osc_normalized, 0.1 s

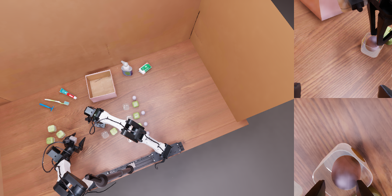R 352 86 52, 3 13 -99, 86 -52 -4, 27. L 300 249 111, 64 -65 -42, -71 -71 1, 69. Camera 3 -113 1429, 28 -11 -95, -37 -93 0

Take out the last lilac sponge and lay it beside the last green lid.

[0.000, 0.000, 0.003, 0.000, 0.000, 0.000, 0.43, 0.000, 0.000, 0.000, 0.000, 0.000, 0.000, -0.54]
